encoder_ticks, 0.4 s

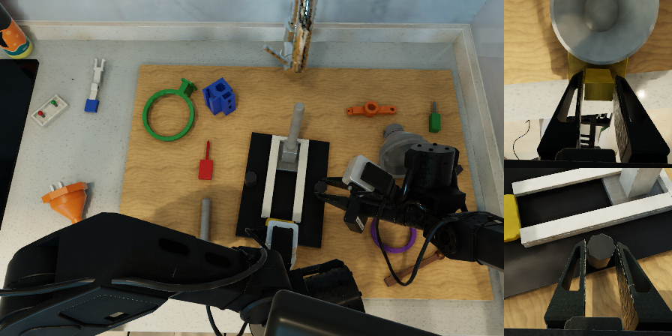R joints 26 123 -84 -11 38 -45, 432 -6 46, 15 85 -51, 98 -18 0, 21. L joints -63 114 -77 34 36 -64, 245 43 57, 25 3 -97, 12 -99 0, 20. Camera 194 62 706, 34 10 -93, 27 -96 0
2348,3450,1093,1925,2477,1536,21,1336,3344,1172,2438,2453,1324,20

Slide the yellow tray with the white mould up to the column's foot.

2348,3450,1093,1925,2477,1536,7,1353,3349,1159,2434,2451,1340,6
